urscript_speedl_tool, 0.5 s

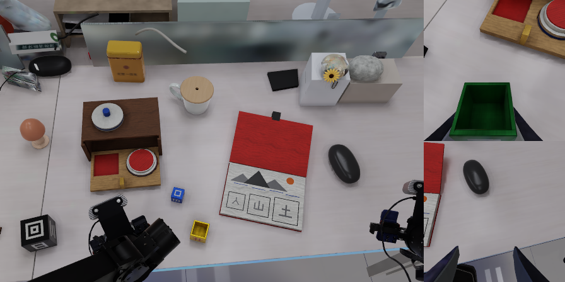R 430 696 232, 10 77 64, 99 0 -15, 59. L -154 810 228, -35 75 56, 87 4 50, 48. Camera 865, 6 86 50, 100 -7 0

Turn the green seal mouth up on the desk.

speedl(in_tool([0.000, 0.000, 0.000, 0.00, 0.00, 0.00]), a=5) # right
rq_move(82) # right
speedl(in_tool([-0.004, -0.005, 0.001, 0.03, 0.66, -0.06]), a=5) # left
rq_move(246) # left
